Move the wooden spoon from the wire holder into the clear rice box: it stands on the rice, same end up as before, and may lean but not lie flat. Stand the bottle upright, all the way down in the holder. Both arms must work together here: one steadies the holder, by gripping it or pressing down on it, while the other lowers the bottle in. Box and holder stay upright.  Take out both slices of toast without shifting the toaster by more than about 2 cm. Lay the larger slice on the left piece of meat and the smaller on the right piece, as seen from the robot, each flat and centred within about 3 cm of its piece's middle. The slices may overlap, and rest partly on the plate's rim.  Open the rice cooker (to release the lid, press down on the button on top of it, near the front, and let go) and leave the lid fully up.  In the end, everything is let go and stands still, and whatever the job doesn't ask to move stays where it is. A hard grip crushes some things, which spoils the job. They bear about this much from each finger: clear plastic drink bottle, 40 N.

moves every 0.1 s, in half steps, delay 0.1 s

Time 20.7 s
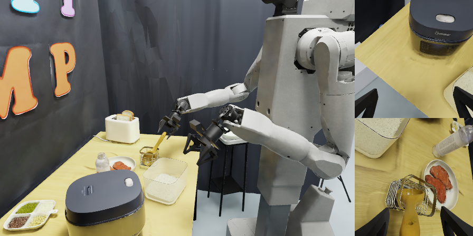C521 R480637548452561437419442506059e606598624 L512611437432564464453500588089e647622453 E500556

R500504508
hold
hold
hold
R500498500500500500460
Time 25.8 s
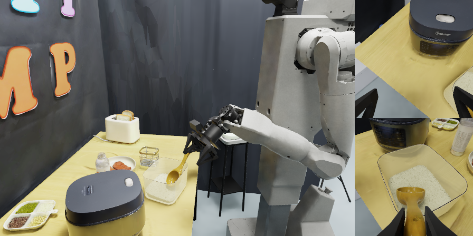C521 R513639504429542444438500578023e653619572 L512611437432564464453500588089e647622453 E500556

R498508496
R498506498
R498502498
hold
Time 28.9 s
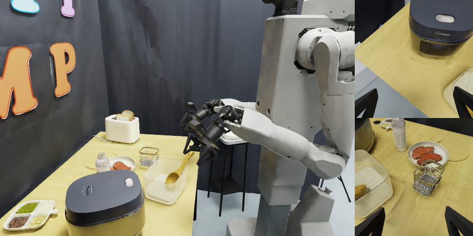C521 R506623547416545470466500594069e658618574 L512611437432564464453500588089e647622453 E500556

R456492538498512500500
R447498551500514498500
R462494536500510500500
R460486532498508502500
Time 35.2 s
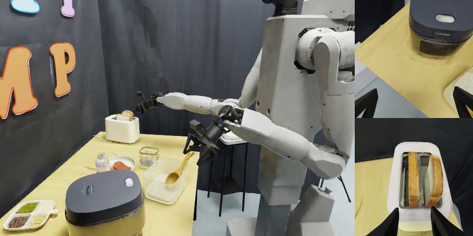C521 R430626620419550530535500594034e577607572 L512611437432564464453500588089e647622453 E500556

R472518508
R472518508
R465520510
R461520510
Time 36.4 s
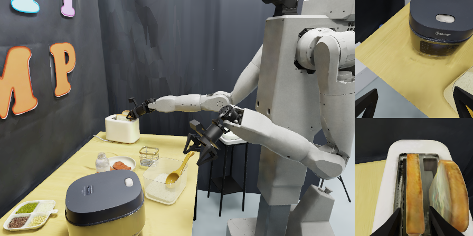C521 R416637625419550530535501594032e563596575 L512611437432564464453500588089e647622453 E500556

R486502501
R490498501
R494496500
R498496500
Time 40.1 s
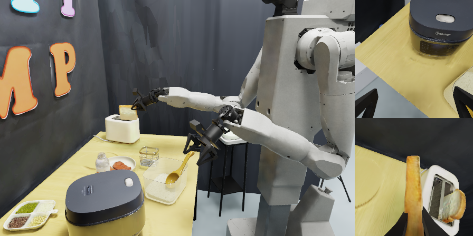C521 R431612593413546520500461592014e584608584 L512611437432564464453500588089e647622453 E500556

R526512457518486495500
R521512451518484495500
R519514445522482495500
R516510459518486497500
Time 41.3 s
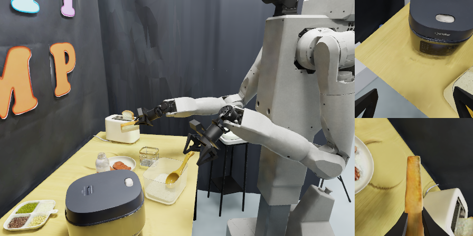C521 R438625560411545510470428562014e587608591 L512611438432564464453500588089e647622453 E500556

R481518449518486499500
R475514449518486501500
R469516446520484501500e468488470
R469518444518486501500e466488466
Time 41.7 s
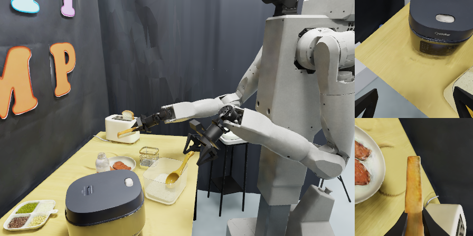C521 R434631552411544507464420549014e583606589 L512611438432564464453500588089e647622453 E500556

R472524432516486501500
R470524430518484501500
R467522440518484501500
R465516442520484501500
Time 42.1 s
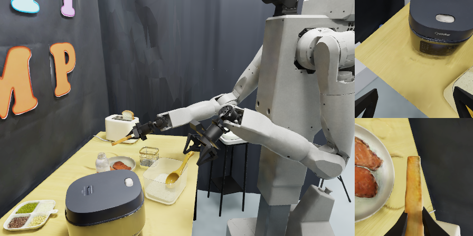C521 R428639538410544502459414531014e575604582 L512611438432564464453500588089e647622453 E500556

R463516440520484501500
R465516438518486501500
R467520434518484501500
R468522432520484501500
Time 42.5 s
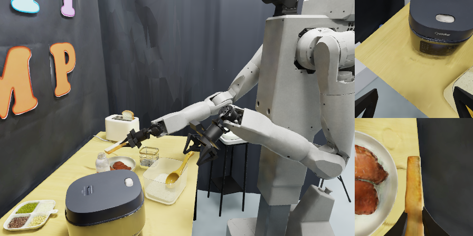C521 R423644529410544499457411515014e568600576 L512611438432564464453500588089e647622453 E500556

R467522438518486501500
R475524451512490501500
R482524463508492500500
R490528471506494500500
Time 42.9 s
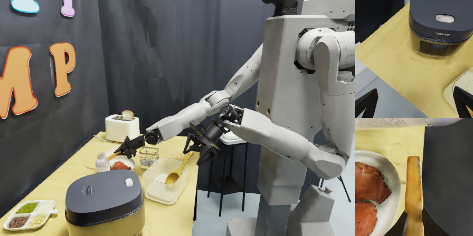C521 R418650519410544496456410501014e561596566 L512611438432564464453500588089e647622453 E500556

R493522480
R497520484
R499516488
R499510490
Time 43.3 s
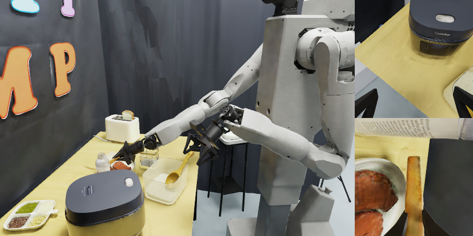C521 R417657517410544495456410498014e559594559 L512611438432564464453500588089e647622453 E500556

R498508492
R498508492
R499508490
R499506490
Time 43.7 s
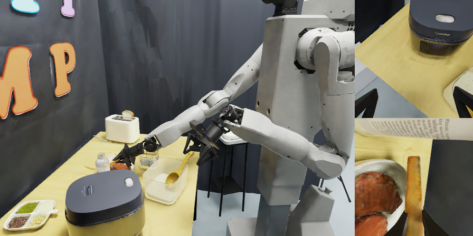C521 R416660517410544495456410497014e558593556 L512611438432564464453500588089e647622453 E500556

R501502490
R501498490
R500496492
R500496492
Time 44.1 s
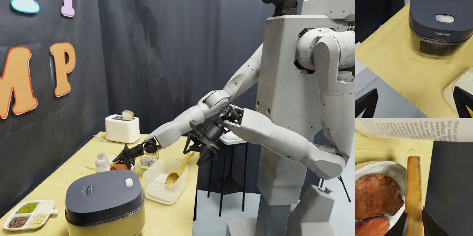C521 R416661517410544495456410497014e558593554 L512611438432564464453500588089e647622453 E500556

R500496492
R500496492
R500496492
R500494492
R500494492
R500496496
R500496496
R500496496
R500494496
R500494496
R500496498
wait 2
R502498498501498486529
R504500498501500474529
R500486500501500474519
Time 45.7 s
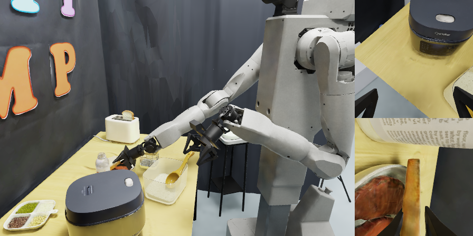C521 R418663515414551494449414497031e558592555 L512611438432564464453500588089e647622453 E500556

R495482510503500474500
R521486515503502480500
R549488515503502488500
R569490520501502490500
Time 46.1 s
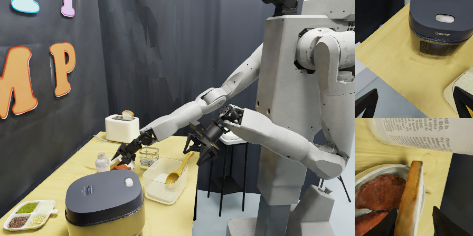C521 R419658514423564495436423497041e556591559 L512611438432564464453500588089e647622453 E500556

R582508532501504484500
R551468559492514494500
R518422573486522503500
R499400584484526505500
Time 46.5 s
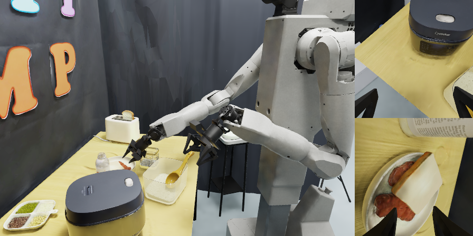C521 R433653521428569497431428507041e564597575 L512611438432564464453500588089e647622453 E500556

R494396584482526505500
R502428582480526507500
R508452581480526507500
R520490577480526503500
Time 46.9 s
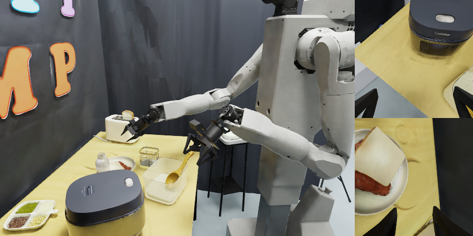C521 R429633535423564500439426528041e568598584 L512611438432564464453500588089e647622453 E500556

R520500573478526505500e552534497
R514502547486516503500e539528486
R512504541486516503500
R514502541480518503500
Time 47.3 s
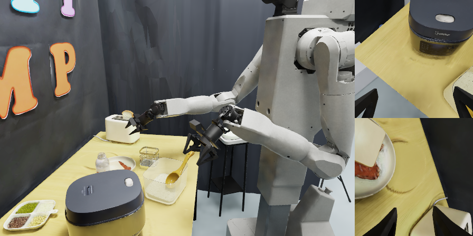C521 R432633550422562504447430548041e576603586 L512611438432564464453500588089e647622453 E500556

R506490538484516505500
R507498550486516505500
R507498562482522507500
R509502549486518503500e525516475
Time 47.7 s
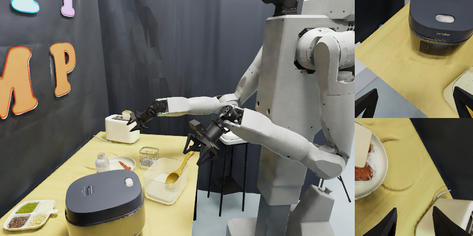C521 R431628562418557508460434564041e580606583 L512611438432564464453500588089e647622453 E500556

R512504543486516501500e524516471
R510498545480518505500
R506498534484514505500
R508498544484516505500
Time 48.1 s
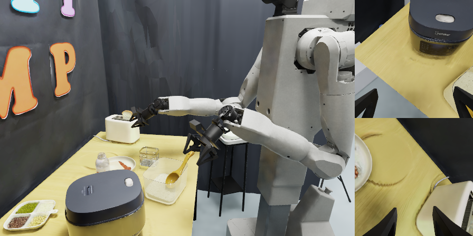C521 R432628571418556511469440574041e584609579 L512611438432564464453500588089e647622453 E500556

R505494556480520507500
R506496546486516505500
R506498542486516505500
R505494550480520507500e504504462
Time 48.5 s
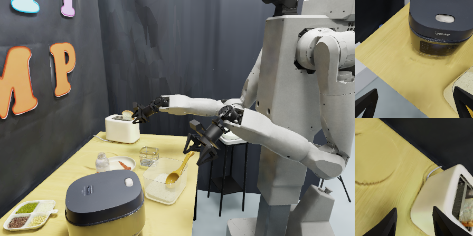C521 R432626582417553515482448584041e585610577 L512611438432564464453500588089e647622453 E500556

R506494540484516505500e502502464
R506494540484516505500
R504492546480518507500
R504494542484516505500
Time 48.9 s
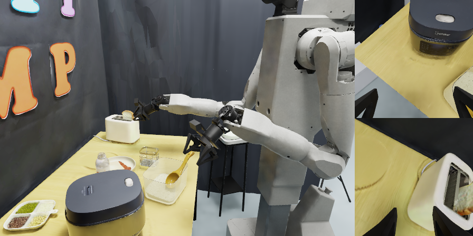C521 R433625594416551519498462592041e585611571 L512611438432564464453500588089e647622453 E500556

R502492546486516505500
R501490556480520507500
R502494544484516503500
R500486544486516505500
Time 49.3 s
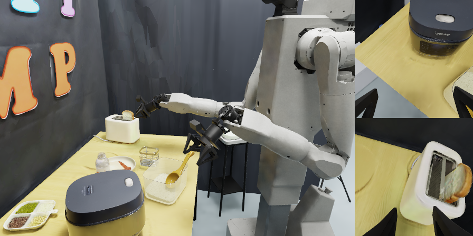C521 R434624607417550525512472595041e584611567 L512611438432564464453500588089e647622453 E500556

R497484552480520507500
R500490544484516505500
R500490538488514505500
R500490536486514505500
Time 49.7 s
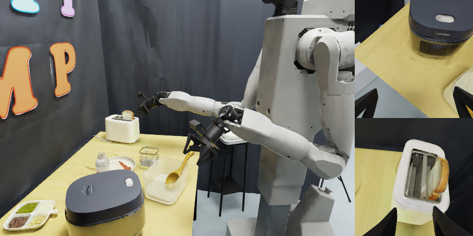C521 R434622615418550528523483596041e580609565 L512611438432564464453500588089e647622453 E500556

R500492540486514505500
R497490528490510503500
R497490520492508504500
R499492518492508502500
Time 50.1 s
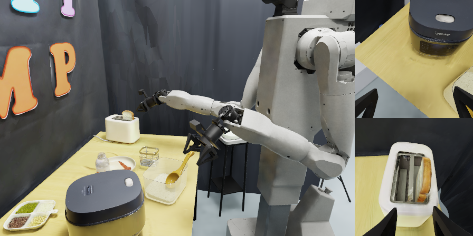C521 R435621623419549531531491595041e578608563 L512611438432564464453500588089e647622453 E500556

R499496514494506502500
R499496514494506502500
R499496514494504502500
R499494512496504502500
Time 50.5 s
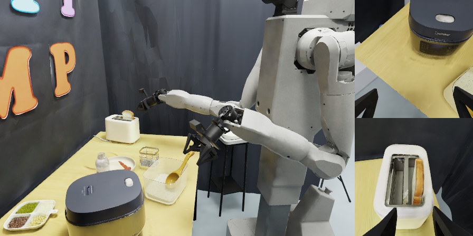C521 R435621626420550533536496593041e576607562 L512611438432564464453500588089e647622453 E500556

R499494514496504502500
R499494512496504502500
R500496504
R498496500
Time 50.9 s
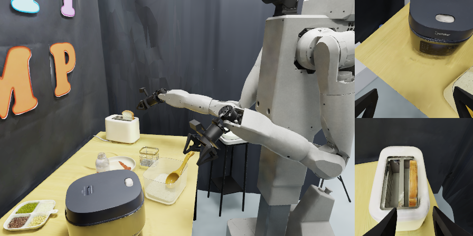C521 R435620629420549534538499592041e575606562 L512611438432564464453500588089e647622453 E500556

Re504498508
hold
hold
R504498506
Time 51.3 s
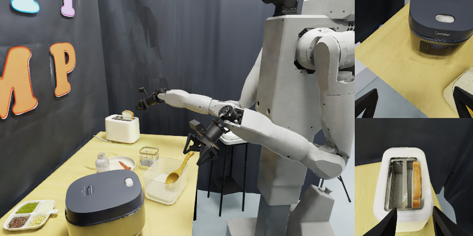C521 R434620627419549533538500593041e575606562 L512611438432564464453500588089e647622453 E500556

R504498506
R502496504
hold
hold
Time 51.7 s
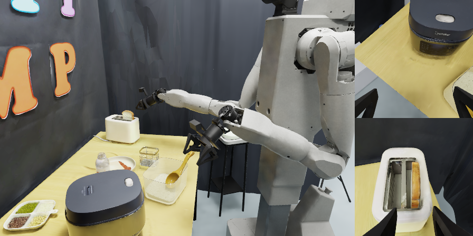C521 R434620628420549533538500592041e574606563 L512611438432564464453500588089e647622453 E500556

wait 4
R488514505
R475532511
R465546514
R459540518
R469516514
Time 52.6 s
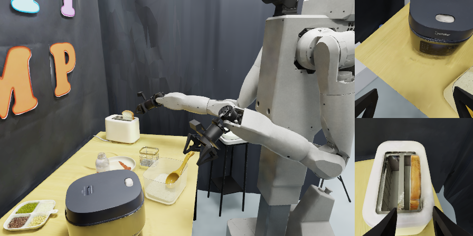C521 R429630630420550533538499593041e571603565 L512611438432564464453500588089e647622453 E500556

R471508514
R471508514
R471516512
R477508509
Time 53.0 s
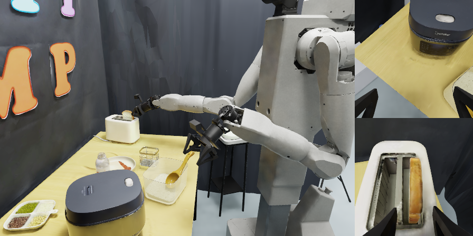C521 R424633632420550533538499593041e566599568 L512611438432564464453500588089e647622453 E500556

R481504509
R484502507
R486502507
R486502507
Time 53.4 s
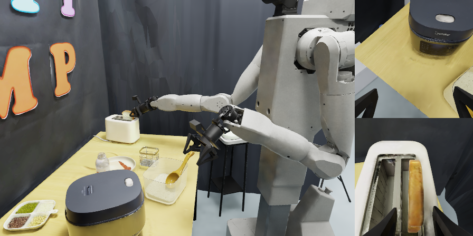C521 R421635633420550533538499593041e563597570 L512611438432564464453500588089e647622453 E500556

R486502505
R486502505
R488500505
R492496504
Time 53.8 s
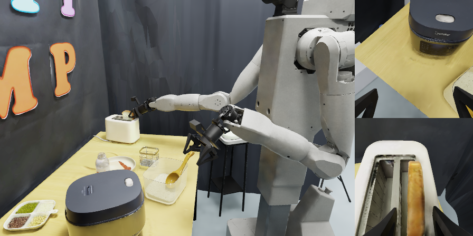C521 R419637634420550533538500593041e560594572 L512611438432564464453500588089e647622453 E500556

R496492502
R498494500
R498494500
R498496500
R498496500
R498494500
R498494500
R498494500
R498494500
R498494500
R498494500
R498494500
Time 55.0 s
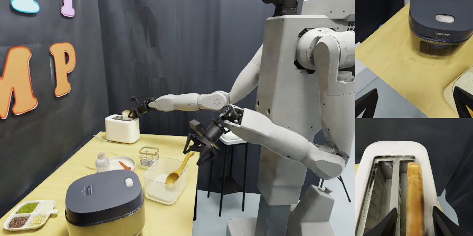C521 R418637635420550533538500592041e560594572 L512611438432564464453500588089e647622453 E500556

R500496500
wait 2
R500498500500500500495
R500498500500500500495
R500498500500500500491
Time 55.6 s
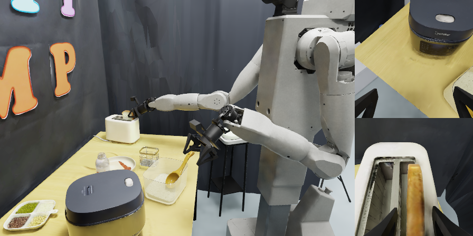C521 R418637635420550533538500592037e559594572 L512611438432564464453500588089e647622453 E500556

R500496500500500500491
R500498500500500500491
R500498500500500500491
R500498500500500500491
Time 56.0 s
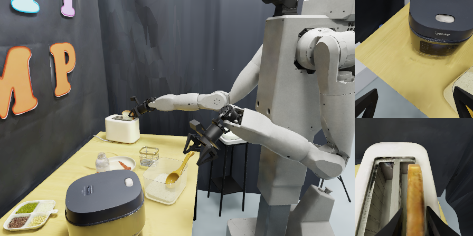C521 R418637635420550533538500592025e559594572 L512611438432564464453500588089e647622453 E500556

R500496500500500500491
R500496500500500500491
R500498500500500498492
R500498500500500498493
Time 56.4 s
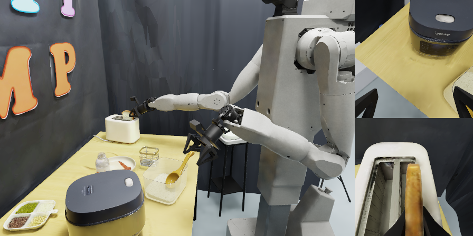C521 R418637635420550533538500592014e559593572 L512611438432564464453500588089e647622453 E500556

R500496500500500500494
R502496502500500500495
R502498502500500500495
R502470500500500500506
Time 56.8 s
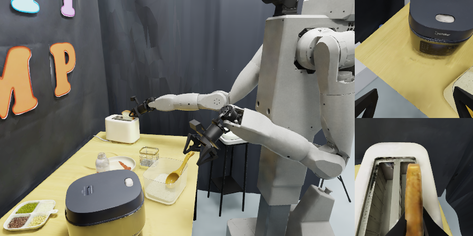C521 R418637635420550533538500592013e559594572 L512611438432564464453500588089e647622453 E500556

R502442500
R500410500
R498398502
R498398492504500500500
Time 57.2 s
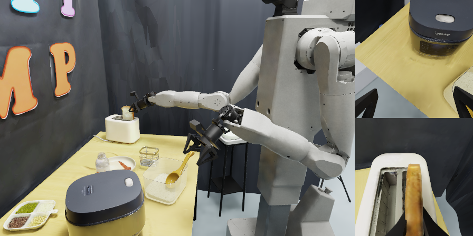C521 R418625635420550533538501592013e560594571 L512611438432564464453500588089e647622453 E500556

R501408480506498498500
R501442452516490495500
R502478426523482491500
R503502438516486493500
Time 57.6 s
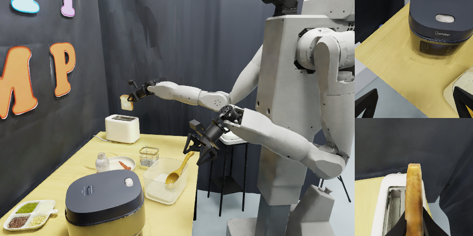C521 R417607630419548534535492593013e561595570 L512611438432564464453500588089e647622453 E500556

R515522449517488491500
R513516443523488489500
R509504444521488491500
R507502442518486493500
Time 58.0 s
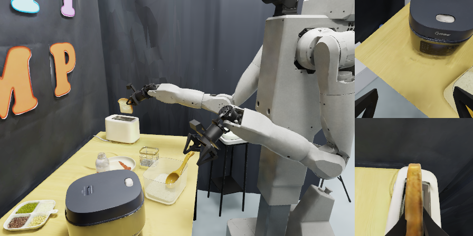C521 R418611615419549532523475594013e566599569 L512611437432564464453500588089e647622453 E500556

R507498438522486493500
R507498446520488493500
R507506444521486491500
R509510440525486489500
